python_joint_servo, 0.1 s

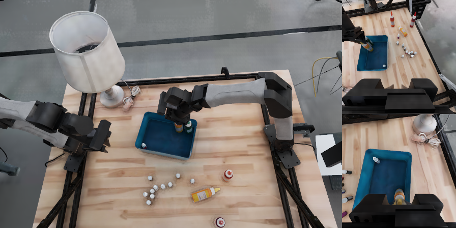R joints -31 112 87 -35 -2 -5, 98 -19 96, 7 50 -87, 99 -14 0, 18. L joints -1 56 63 -62 1 0, -57 252 222, -16 -55 -82, -96 26 1, 22. Camera -315 -61 1001, 45 8 -89, 0 -100 -9
right.servo_j([-0.549, 1.954, 1.519, -0.613, -0.042, -0.079])
right.gripper.move(0.018)
left.servo_j([-0.024, 0.986, 1.100, -1.076, 0.013, 0.001])
left.gripper.move(0.022)

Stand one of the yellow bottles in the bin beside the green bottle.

right.servo_j([-0.547, 1.949, 1.504, -0.605, -0.031, -0.080])
right.gripper.move(0.050)
